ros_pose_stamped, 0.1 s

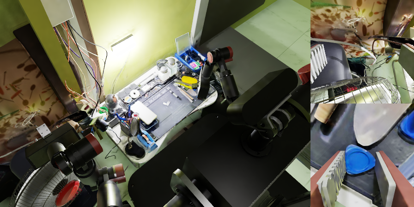R 377 -321 12, 0 1 -100, 65 -76 0, 28. L 458 380 346, 74 3 -67, 2 -100 -3, 70. Camera -14 318 1073, 40 -34 -85, -64 -77 0
right_pose: {position: {x: 0.3771, y: -0.3214, z: 0.0122}, orientation: {x: -0.938, y: -0.346, z: -0.003, w: 0.002}}
right_gripper: {position: 0.0279}
left_pose: {position: {x: 0.4584, y: 0.3804, z: 0.3462}, orientation: {x: -0.915, y: -0.001, z: -0.404, w: 0.019}}
left_gripper: {position: 0.0700}

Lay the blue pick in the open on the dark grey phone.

right_pose: {position: {x: 0.3776, y: -0.3196, z: 0.0163}, orientation: {x: -0.938, y: -0.346, z: -0.003, w: 0.002}}
right_gripper: {position: 0.0241}
left_pose: {position: {x: 0.4587, y: 0.3806, z: 0.3464}, orientation: {x: -0.914, y: 0.000, z: -0.404, w: 0.019}}
